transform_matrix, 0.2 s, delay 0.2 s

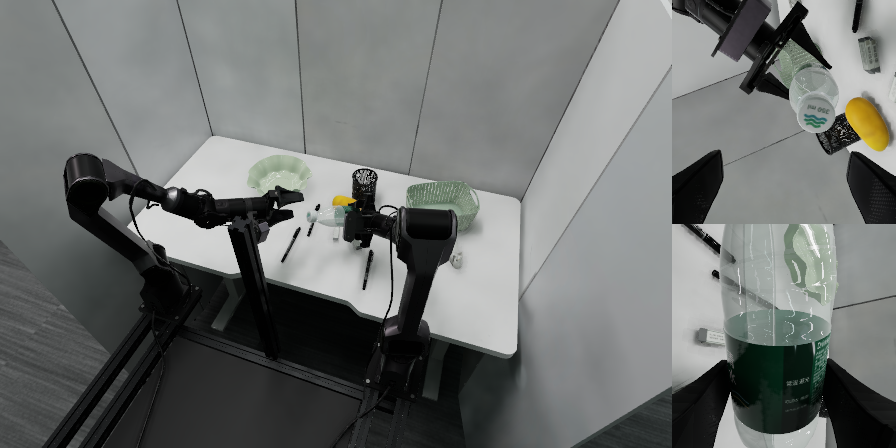R 337 -90 132, 50 71 -49, 59 13 79, 60. L 244 41 219, 61 -75 -25, 12 41 -91, 84. Camera -412 -293 945, 64 21 -74, 32 -95 0
right matrix: -0.631 0.592 0.502 0.337 0.691 0.134 0.710 -0.090 0.353 0.795 -0.494 0.132; gripper: 0.060
left matrix: -0.782 0.120 0.612 0.244 -0.524 0.406 -0.749 0.041 -0.338 -0.906 -0.254 0.219; gripper: 0.084

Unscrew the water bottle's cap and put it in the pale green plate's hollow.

right matrix: -0.651 0.571 0.500 0.338 0.661 0.102 0.743 -0.083 0.373 0.815 -0.444 0.147; gripper: 0.045
left matrix: -0.793 0.102 0.600 0.254 -0.485 0.491 -0.724 0.031 -0.368 -0.865 -0.340 0.185
